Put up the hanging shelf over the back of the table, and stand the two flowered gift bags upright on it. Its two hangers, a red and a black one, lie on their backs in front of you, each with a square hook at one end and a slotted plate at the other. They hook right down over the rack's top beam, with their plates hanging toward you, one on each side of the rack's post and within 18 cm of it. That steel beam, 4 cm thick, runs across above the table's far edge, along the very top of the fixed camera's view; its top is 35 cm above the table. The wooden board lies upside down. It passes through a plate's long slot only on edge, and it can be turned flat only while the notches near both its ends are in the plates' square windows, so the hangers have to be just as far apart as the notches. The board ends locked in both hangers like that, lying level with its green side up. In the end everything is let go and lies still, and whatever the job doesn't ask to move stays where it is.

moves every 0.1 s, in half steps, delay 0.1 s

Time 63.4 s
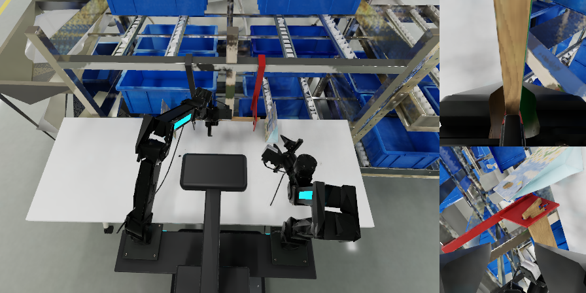C562 R550702362479525595458585468046 L493730404545582535505459591008

L501496506523500500494
L502494507527500498493
L501494508531500499494
L500492510533500500494
L502490511536500499494
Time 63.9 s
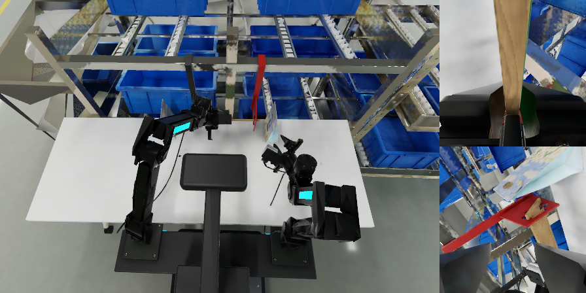C562 R550702362479525595458585468046 L493731404545575549503444583008

L503490512537500498494
L502490511538500499494
L502488511540500500494
L500486513543500500494
L500488513544500498494
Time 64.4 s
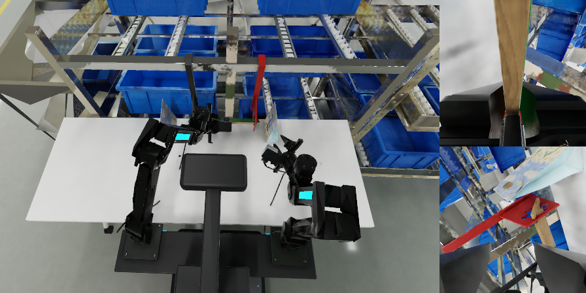C562 R550702362479525595458585468046 L494729405546558567504423564008

L500496510544500498493
L498498509543498500494
L500496507544498498494
L500494507544498498494
L498496506538498499494
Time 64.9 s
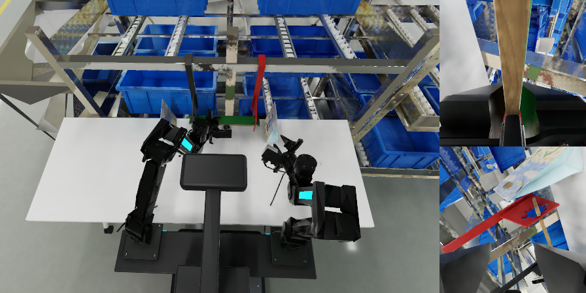C562 R550702362479525595458585468046 L494729407548533582502407536008

L496496505536498499494
L495498504523498500493
L496502502510498500493
hold
L496502502
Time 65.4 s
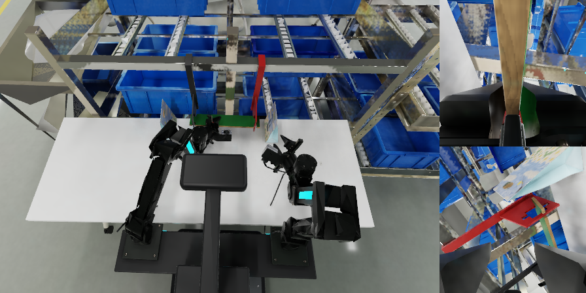C562 R550702362479525595458585468046 L494729407549518586502402519008

L496504502
L496504502
L497504500
hold
hold
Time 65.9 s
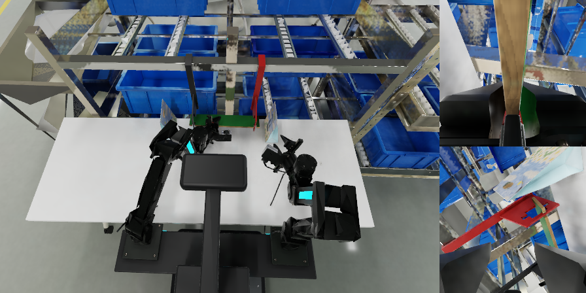C562 R550702362479525595458585468046 L494729407548517586502402519008

hold
L498500499500500500529
L500500500500500500529
L500502500500500500520
L498504499
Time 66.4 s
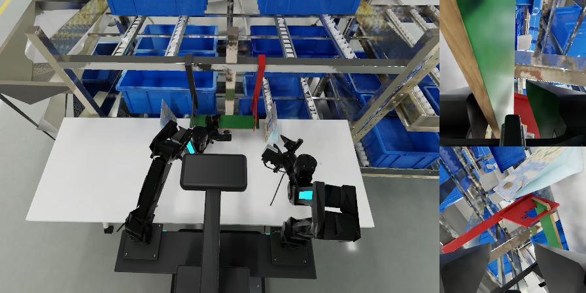C562 R550702362479525595458585468046 L494729408548516586501402517034

L498506499
L498506499
L498506499
L487506478
L475506456
L474496452
L478482463507500498500
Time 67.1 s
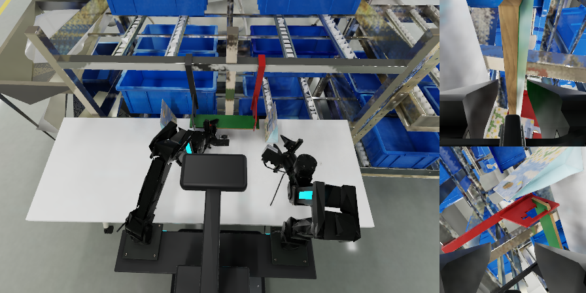C562 R550702362479525595458585468046 L491732402547519586503402521035

L482484471507500498500
L491486486
L491486488
L491488486
L491488486
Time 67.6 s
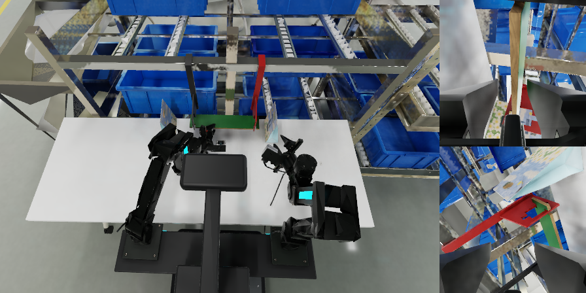C562 R550702362479525595458585468046 L488731395548518586502402519035

L491488488
L493488490
L493490490
L493488490
L495488494
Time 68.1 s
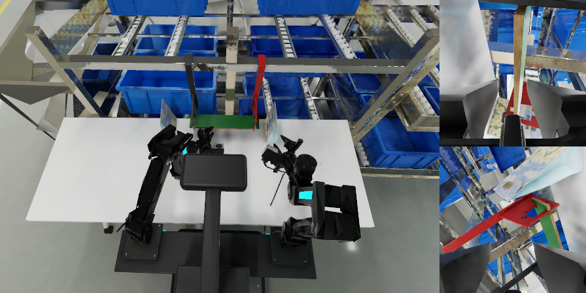C562 R550702362479525595458585468046 L486731392548518586502402519035

L497488498
L499490502
L499490502
L499490502
L499490502
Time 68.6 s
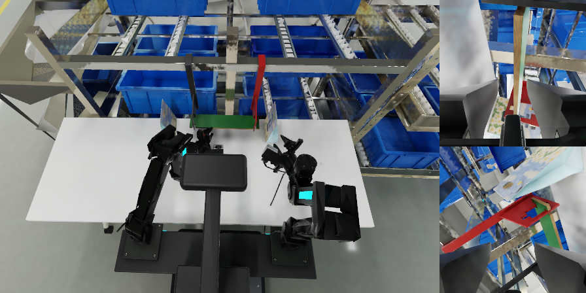C562 R550702362479525595458585468046 L485730391548517586502402518035

L499494502
hold
hold
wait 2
R502502514494510511500 L482492497492490491511
R504502528489518524500 L466484492482480481511
